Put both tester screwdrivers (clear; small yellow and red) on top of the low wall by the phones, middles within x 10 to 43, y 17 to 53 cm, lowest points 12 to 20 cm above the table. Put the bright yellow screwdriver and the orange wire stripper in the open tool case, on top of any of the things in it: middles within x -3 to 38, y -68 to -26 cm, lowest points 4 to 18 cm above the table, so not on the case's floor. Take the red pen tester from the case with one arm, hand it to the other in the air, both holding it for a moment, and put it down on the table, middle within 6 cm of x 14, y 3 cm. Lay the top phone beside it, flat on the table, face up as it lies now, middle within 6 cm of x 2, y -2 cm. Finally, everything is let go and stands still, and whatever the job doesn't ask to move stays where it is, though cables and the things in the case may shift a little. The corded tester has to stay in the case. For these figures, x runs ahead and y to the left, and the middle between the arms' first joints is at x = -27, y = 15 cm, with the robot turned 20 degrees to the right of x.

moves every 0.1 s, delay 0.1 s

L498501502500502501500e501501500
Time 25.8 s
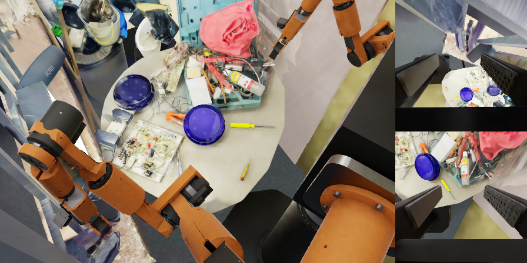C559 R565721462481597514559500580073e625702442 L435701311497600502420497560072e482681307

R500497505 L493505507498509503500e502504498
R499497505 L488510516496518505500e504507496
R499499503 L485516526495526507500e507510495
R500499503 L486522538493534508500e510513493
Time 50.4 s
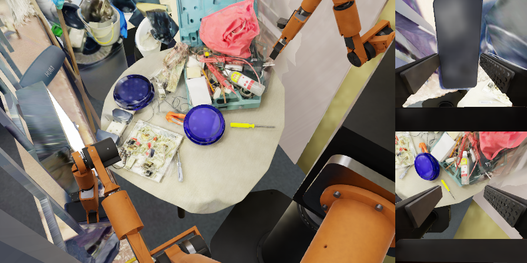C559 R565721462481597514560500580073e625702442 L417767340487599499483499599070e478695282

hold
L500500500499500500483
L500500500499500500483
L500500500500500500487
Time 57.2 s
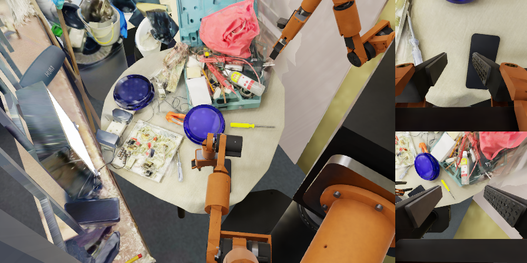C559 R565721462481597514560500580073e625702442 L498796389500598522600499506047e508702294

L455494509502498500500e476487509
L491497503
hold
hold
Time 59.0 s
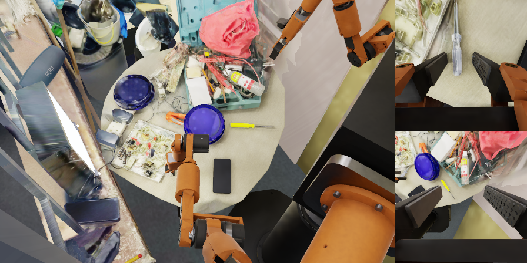C559 R565721462481597514560500580073e625702442 L481803387498599516599500511047e495694302

L500501501500500500495e497497503
L500500500500500500495
L499500500500500500491
L500500500500500500491
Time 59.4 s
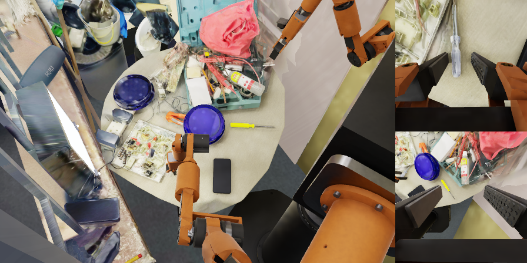C559 R565721462481597514560500580073e625702442 L482803388498599517599500510042e495693303

L500500500500500500491
L500500500500500500491
L500500500500500500491
L500500500500500500491
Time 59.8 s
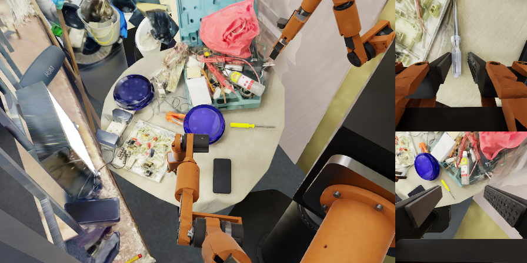C559 R565721462481597514560500580073e625702442 L481803388498599517599500511028e495693303

L500500500500500500491
L500500500500500500491
L500500500500500500491
L500500500500500500492
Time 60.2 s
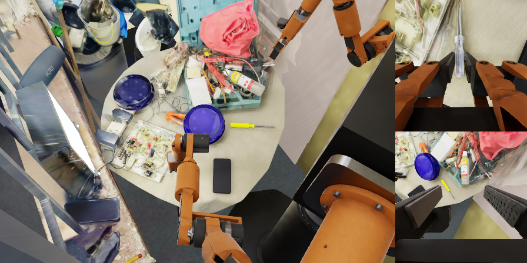C559 R565721462481597514560500580073e625702442 L481803388498599517599500511017e495693303

L500500500500500500495
L500500500500500500495
L506493496500500500505
L511487492
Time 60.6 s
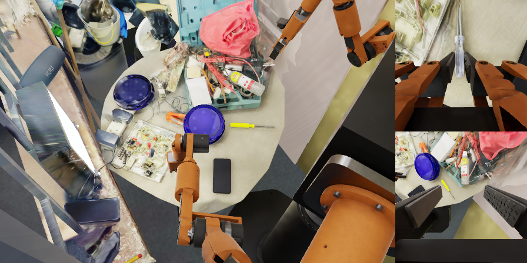C559 R565721462481597514560500580073e625702442 L482802388498599517599500511016e495694302

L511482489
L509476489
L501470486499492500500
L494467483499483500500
